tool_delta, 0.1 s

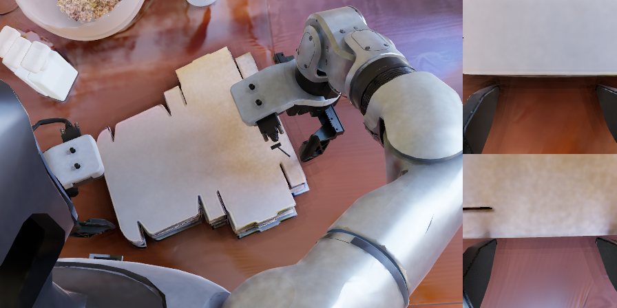R -90 701 278, -38 91 -15, -33 2 94, 81. L -341 704 205, 37 92 12, 35 -2 -94, 81. Camera 721, -22 92 33, 97 23 0

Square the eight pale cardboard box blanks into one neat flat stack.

R500499507500498500501 L501500505501500501501
